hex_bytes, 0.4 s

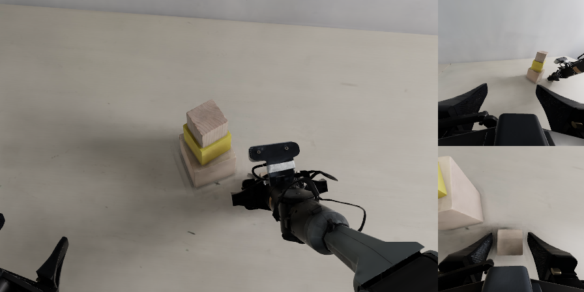R 97 920 350, -8 84 54, 99 0 15, 72. L -273 749 204, 33 27 91, 94 -2 -34, 99. Camera 944, 0 91 42, 100 0 0

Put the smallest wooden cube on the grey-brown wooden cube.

80C7FA7FB8088027FC51780080080080080080000B
